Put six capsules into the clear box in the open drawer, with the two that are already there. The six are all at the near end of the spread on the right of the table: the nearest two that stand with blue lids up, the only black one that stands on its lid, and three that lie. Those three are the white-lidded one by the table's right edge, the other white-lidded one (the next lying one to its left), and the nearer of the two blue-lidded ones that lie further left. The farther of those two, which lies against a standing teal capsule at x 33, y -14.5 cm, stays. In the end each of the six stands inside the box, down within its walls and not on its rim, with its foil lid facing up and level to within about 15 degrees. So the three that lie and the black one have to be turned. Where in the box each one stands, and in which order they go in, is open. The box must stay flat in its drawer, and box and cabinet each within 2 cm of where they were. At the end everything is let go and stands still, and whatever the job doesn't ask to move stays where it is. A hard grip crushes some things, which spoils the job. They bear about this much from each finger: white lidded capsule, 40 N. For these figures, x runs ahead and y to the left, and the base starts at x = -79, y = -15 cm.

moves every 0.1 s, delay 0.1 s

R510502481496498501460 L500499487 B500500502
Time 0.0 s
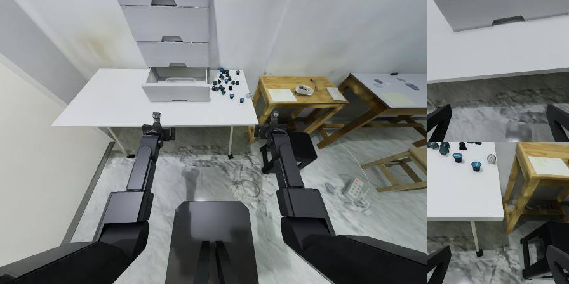C559 R579630354512551585599487494099e582608234 L440633352491553584599515501099e435609233

R519505462492496501460 L499499474
R533506448492497499475 L499499465
R537507446491497498495 L499497465
R531503450491496499500 L497491469
R529500452492496499500 L496490469
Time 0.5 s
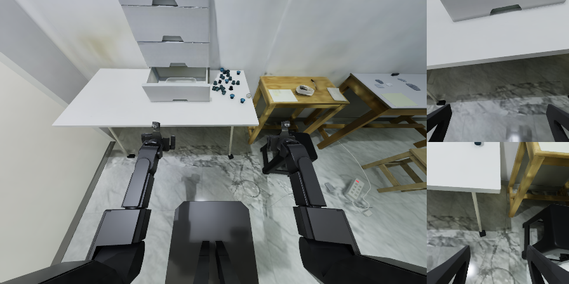C559 R587634336504563578600490503058e591606220 L441636339492555583599515499099e435609221

R530501451492497499500 L496492468
R530504449491496500500 L496493468
R530504450491496499500 L496493468
R532504450491496498500 L496493468
R529504450491496500500 L496493468
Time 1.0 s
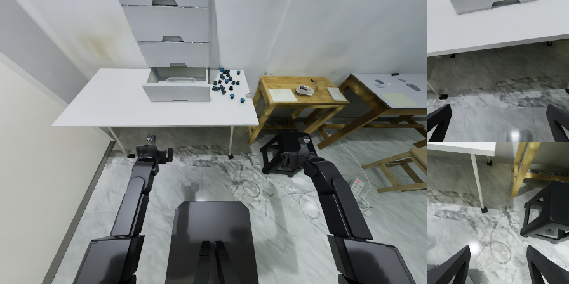C559 R600636312497573568599494511058e603596202 L441635322492555583599515500099e435606205

R529505449490496499500 L496493469
R530505449490496499500 L497493469
R529504450490495499500 L497493468
R530505449490496499500 L497494468
R531506450490496499500 L497494468
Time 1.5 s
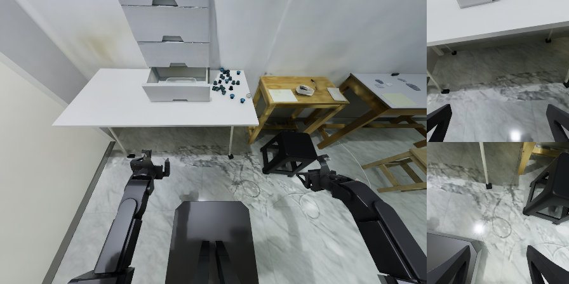C559 R611638289490582556598499520058e613582187 L441635306492554584599515500099e435601190

R521506467492498499500 L497494481
R513504485495500499500 L497494494
R503500498 L498493504
R503500498 L498492504
R503500499 L498492505
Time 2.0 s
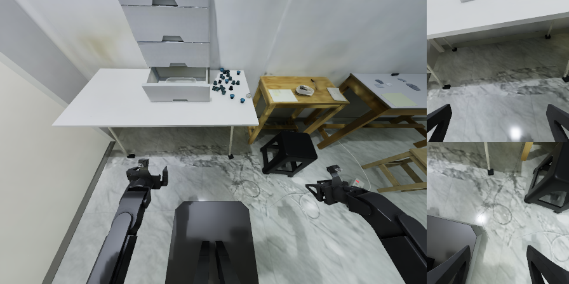C559 R617639279488586550597500522058e617574181 L440635298492555583599515499099e435597182

R503500499 L498494504
R503500499 L499497502
R502500499
hold
hold
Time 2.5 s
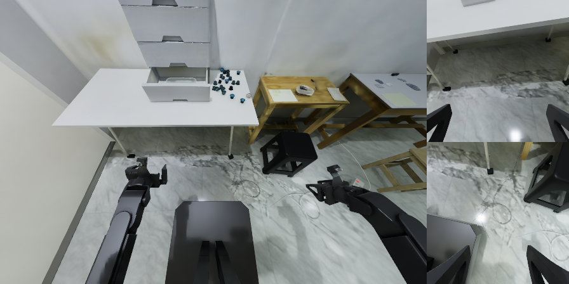C559 R617639279488586549597500523058e618574182 L440633299492554584599515500099e435597183

hold
B505500502
B510499504
B515499506
B519498507
B520498507
B521497507
B520497507
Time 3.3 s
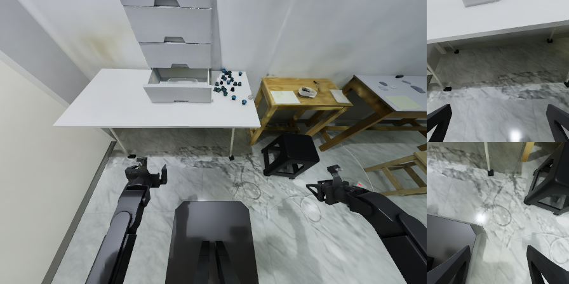C560 R615636277488586549597500524058e617570179 L437630295491554584599515502099e434594178

B520497507
B520497507
B520498507
B520498507
B521498507
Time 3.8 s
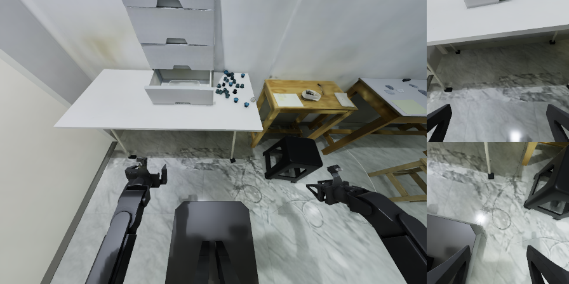C559 R614635279488586549597500524058e616570182 L436629297490554584599515502099e433593181

B521497507
B521497507
B521497507
B520497507
B520497507
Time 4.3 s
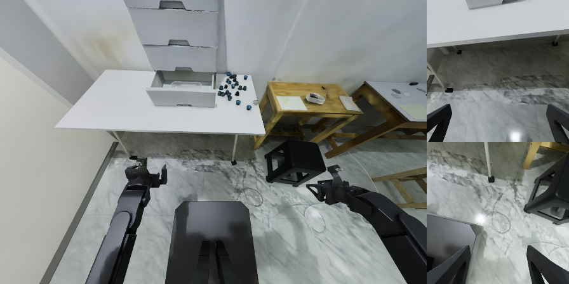C559 R615639282487586549597500525058e618574185 L437633298490554584599515503099e435597181

B520497508
B520497508
B520498507
B520498507
B520498507
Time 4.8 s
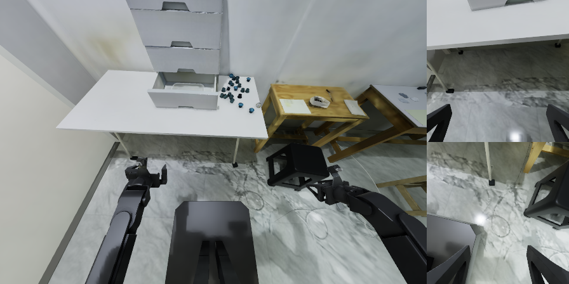C559 R611633280488586549597500523058e611567183 L433627300491554584599515501099e428591183

B520497507
B520497507
B521497507
B521497507
B521498508
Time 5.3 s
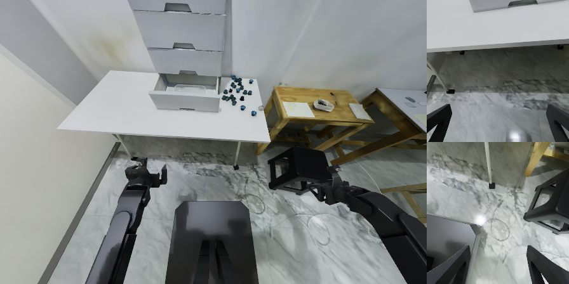C559 R618634277488586549597500523058e619569180 L440628297491554584599515501099e436592180

B520498508
B520498507
B520498507
B520497507
B520497507
